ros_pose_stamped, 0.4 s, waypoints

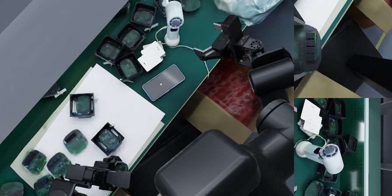R 360 -328 191, 79 22 -57, 27 -96 0, 107. L 160 185 51, -26 -27 -93, -73 68 1, 76. Camera 167 46 1052, 15 -11 -98, -59 -81 0
right_pose: {position: {x: 0.3598, y: -0.3281, z: 0.1910}, orientation: {x: -0.877, y: -0.120, z: -0.462, w: 0.062}}
right_gripper: {position: 0.1066}
left_pose: {position: {x: 0.1600, y: 0.1847, z: 0.0509}, orientation: {x: 0.393, y: -0.899, z: 0.072, w: 0.177}}
left_gripper: {position: 0.0760}

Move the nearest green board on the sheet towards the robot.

left_pose: {position: {x: 0.1752, y: 0.1359, z: 0.0499}, orientation: {x: 0.159, y: -0.969, z: 0.031, w: 0.187}}
left_gripper: {position: 0.0647}
